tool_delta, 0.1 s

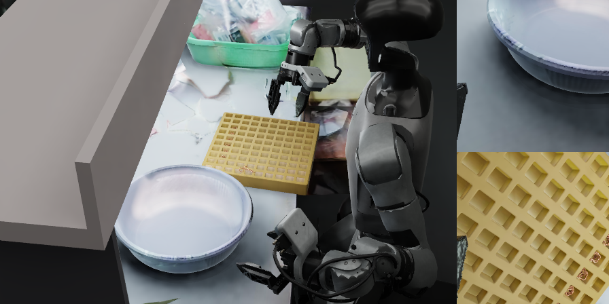R 124 773 1169, -20 91 -38, -82 -36 -44, 68. L 48 758 734, -75 28 60, 62 -2 79, 82. Camera 917, 0 60 80, 100 0 0

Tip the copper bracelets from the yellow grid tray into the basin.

R503507525523498464499
